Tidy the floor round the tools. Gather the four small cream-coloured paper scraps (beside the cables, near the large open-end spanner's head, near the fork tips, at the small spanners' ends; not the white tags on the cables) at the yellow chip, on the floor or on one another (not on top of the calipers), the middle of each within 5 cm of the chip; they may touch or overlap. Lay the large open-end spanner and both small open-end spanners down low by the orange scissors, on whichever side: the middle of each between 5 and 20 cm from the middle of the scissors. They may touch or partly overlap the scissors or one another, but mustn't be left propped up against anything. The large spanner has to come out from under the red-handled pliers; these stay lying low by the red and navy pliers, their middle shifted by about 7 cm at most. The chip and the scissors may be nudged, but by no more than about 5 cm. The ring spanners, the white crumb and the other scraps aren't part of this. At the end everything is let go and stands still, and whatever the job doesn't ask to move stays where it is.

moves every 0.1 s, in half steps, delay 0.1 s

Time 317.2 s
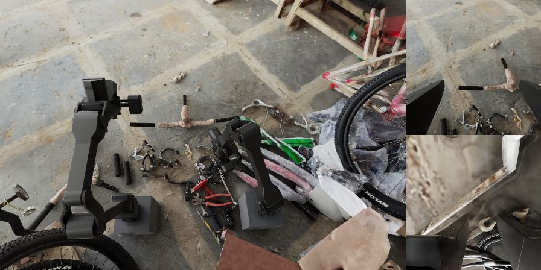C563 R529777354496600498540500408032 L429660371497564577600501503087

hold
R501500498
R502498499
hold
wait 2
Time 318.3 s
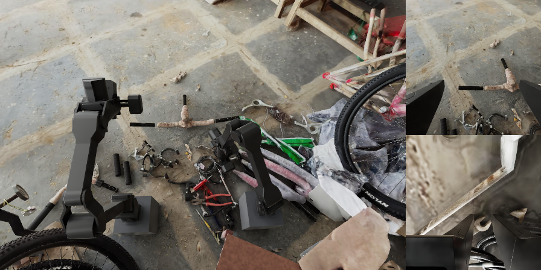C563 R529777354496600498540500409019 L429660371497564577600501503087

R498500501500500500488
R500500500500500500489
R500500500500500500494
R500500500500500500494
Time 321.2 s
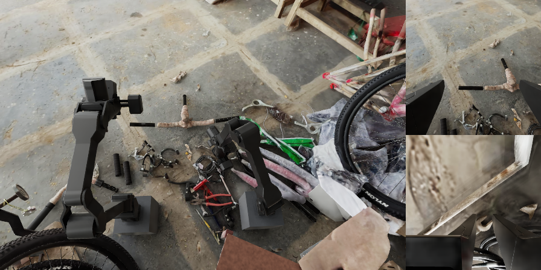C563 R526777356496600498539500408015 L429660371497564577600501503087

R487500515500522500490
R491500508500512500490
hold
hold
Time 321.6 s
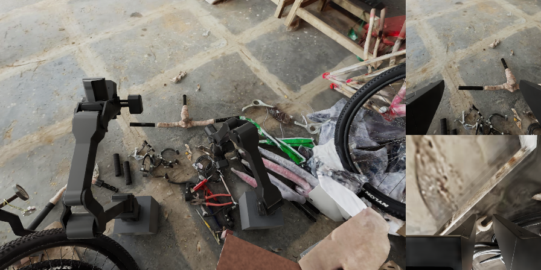C563 R524777358496600499527500404015 L429660371497564577600501503087

hold
hold
R501492498
R499484498500498500490
R499474498
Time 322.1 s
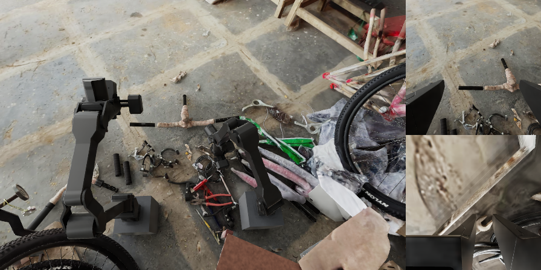C563 R524776358496600498528500404015 L429660371497564577600501503087

R501466498
R503466503500504500490
R508470507500508500490
R529482528499536502490
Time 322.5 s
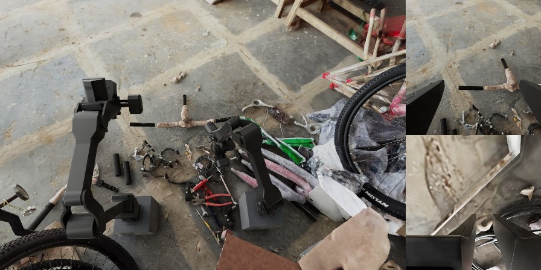C563 R524770358496600498527499404015 L429660371497564577600501503087

R550492549499564502490
R570498565499588502490
R579498572499600502490
R568502564499590502490
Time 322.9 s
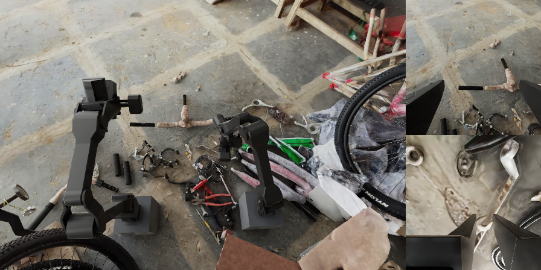C563 R534768368495600501482500402015 L429660371497564577600501503087

R553508552499574502490
R527524527499538502490
R514534515500512500490
R503538505
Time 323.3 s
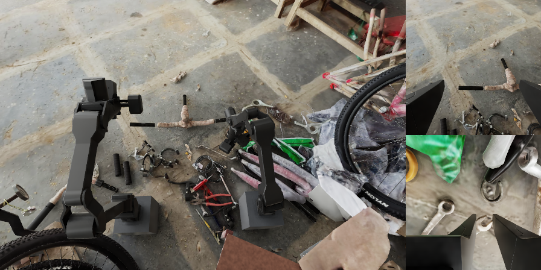C563 R543771376496600502442500418015 L429660371497564577600501503087

R499534504
R499520502
R500506500
hold
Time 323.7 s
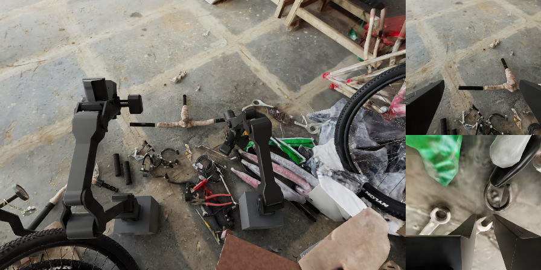C563 R543777376496600502443500418015 L429660371497564577600501503087

hold
R500500500500502500514
R500500500500500500513
R499498502500500500511
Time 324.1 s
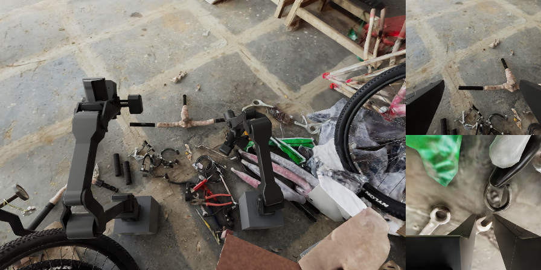C563 R543777376496600502443500418024 L429660371497564577600501503087

hold
hold
hold
hold
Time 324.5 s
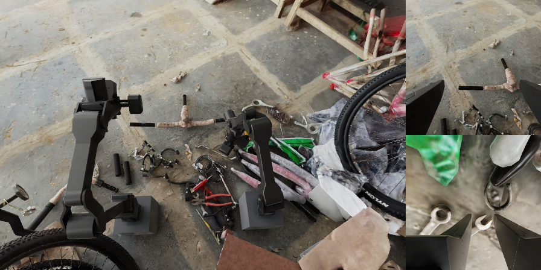C563 R543777376496600502443500418025 L429660371497564577600501503087

R500484500
R501466498
R498458487498480506500
R495460474497460511500
R489478455493424523500
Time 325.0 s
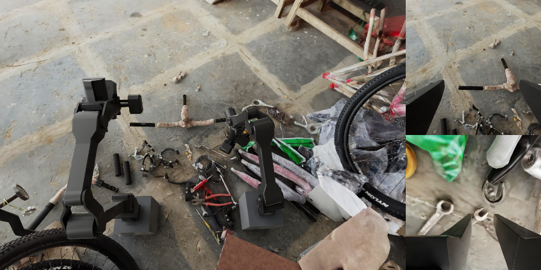C563 R543771375494600501450498414025 L429660371497564577600501503087

R482494442491400531500
R482502434490388533500
R483502432490388533500
R483502432490388533500
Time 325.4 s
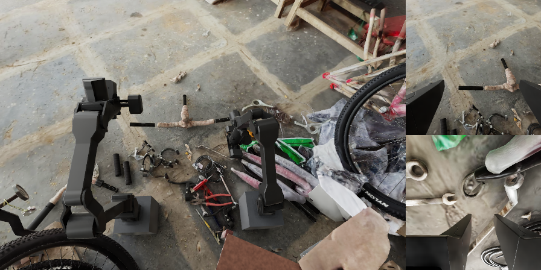C563 R540768365476596485516488402025 L429660371497564577600501503087

R482502436490386534500
R484502437490388534500
R485502437490390533500
R489510455494432521500
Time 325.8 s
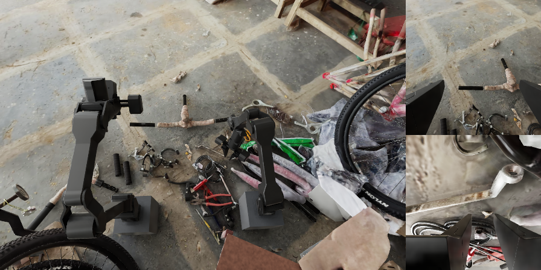C563 R537769353476587457582494443025 L429660371497564577600501503087

R492520472497470510500
R497516489
R500506494
hold
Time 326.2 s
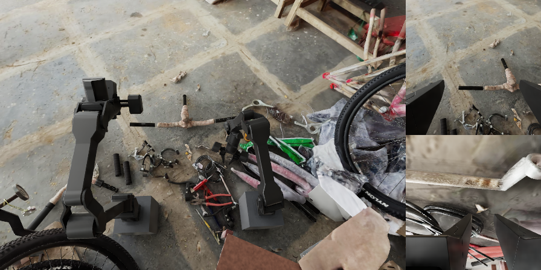C563 R536772348480585450593500462026 L429660371497564577600501503087

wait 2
R499502496
R499506496
R499508496
R499508496
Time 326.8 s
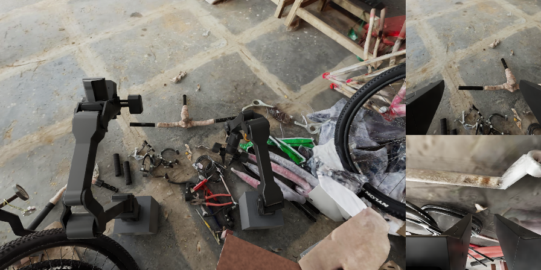C563 R536772348480584450593499462025 L429660371497564577600501503087

R498506493
R497506495
R499508498
R499508498
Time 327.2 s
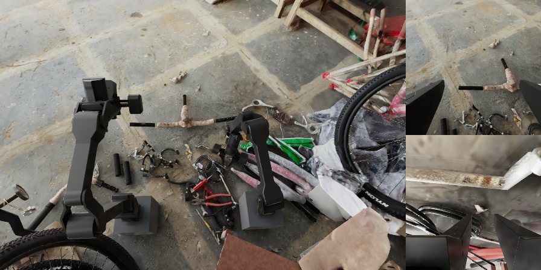C563 R536773347480584450593500463025 L429660371497564577600501503087

R499508496
R497508495
R497510495
R497510495
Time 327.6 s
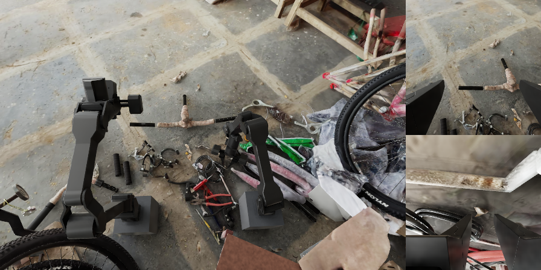C563 R535775346480584450593500463025 L429660371497564577600501503087

R499508496
R499508496
R499506498
R499506498
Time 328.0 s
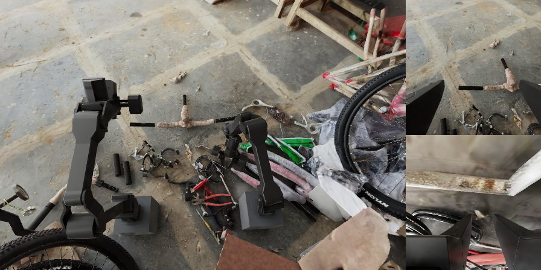C563 R535776345480585450593500463026 L429660371497564577600501503087

R499508498
R500500500
R500500500
R501500498
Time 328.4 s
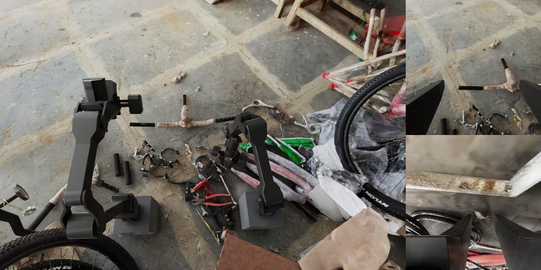C563 R535777345480584450593499462026 L429660371497564577600501503087

hold
R500500500500500500495
R500500500500500500495
R500500500500500500495
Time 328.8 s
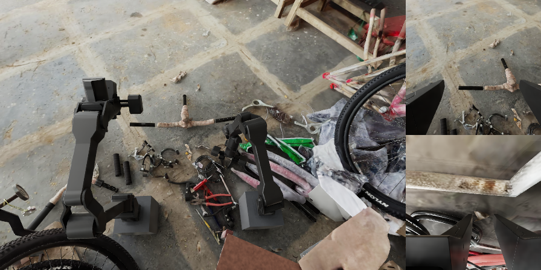C563 R535777345480584450593500462021 L429660371497564577600501503087

R501500498500500500495
R500500500500500500495
R500500500500500500495
R499500502500500500495
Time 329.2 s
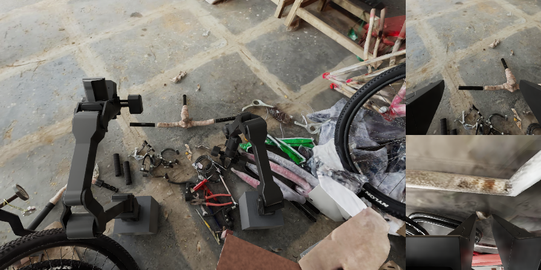C563 R535777345480584450593500462016 L429660371497564577600501503087

R500500500500500500495
R503490505500500500508
R503480509
R507464517
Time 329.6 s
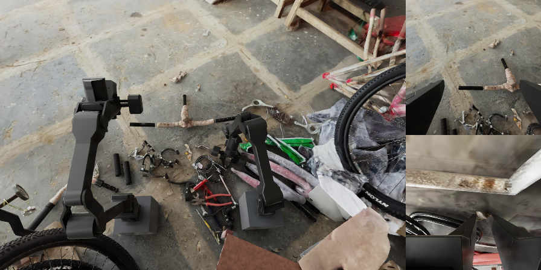C563 R535776345480584450593499462015 L429660371497564577600501503087

R509452526
R494458525502502499500
R477472520504506499500
R437486521507512496500
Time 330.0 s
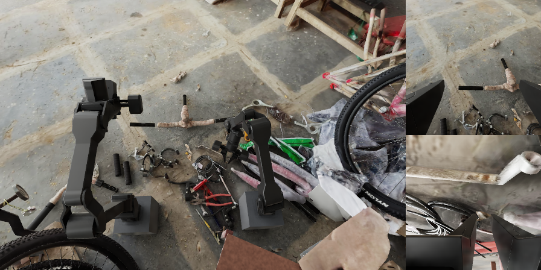C563 R535768350480585451592499462015 L429660371497564577600501503087

R406492526510518495500
R384496530512522493500
R381496527512524493500
R381496529512524493500
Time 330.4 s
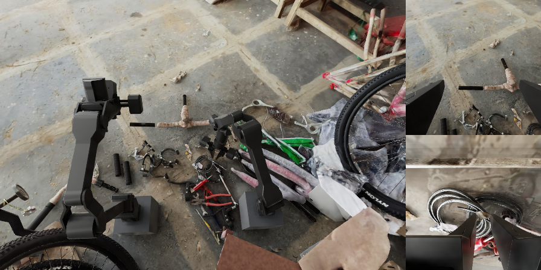C563 R517767355478589460587499450015 L429660371497564577600501503087

R381496529512524493500
R381496529512522493500
R383496529512522493500
R403502523511520493500
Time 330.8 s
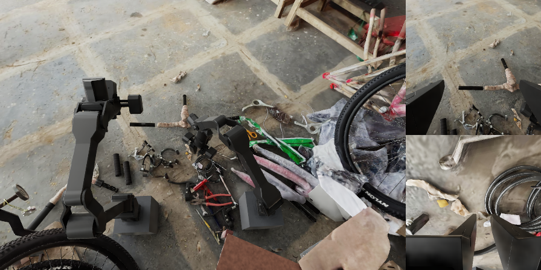C563 R493767360478593472578499437015 L429660371497564577600501503087

R425510515508516494500
R457526506505508497500
R473538498
R487542494
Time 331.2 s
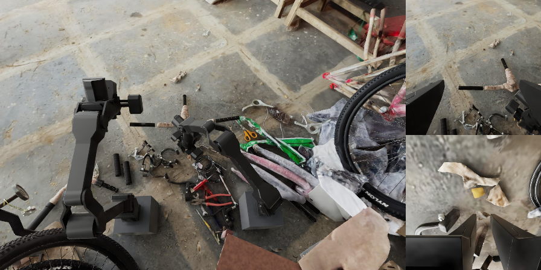C563 R480770362479595478572500430015 L429660371497564577600501503087

R491536495
R494520498
R498506499
hold
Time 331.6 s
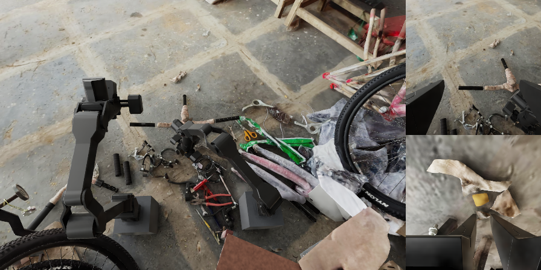C563 R479777361480595478572500431015 L429660371497564577600501503087

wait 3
R500500500500502500514
R498500499500500500510
hold
hold
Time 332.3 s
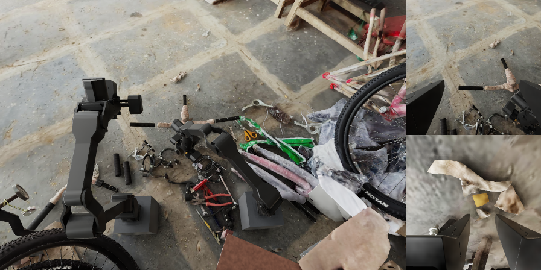C563 R479776361479595478572500430025 L429660371497564577600501503087

hold
hold
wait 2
R504486501
R507472504
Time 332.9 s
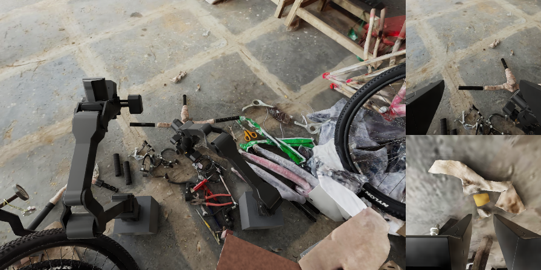C563 R479776361479595478572500430025 L429660371497564577600501503087

R512458502500498500493
R514450496502496499493
R520466462507482498500
R526484435511468499500
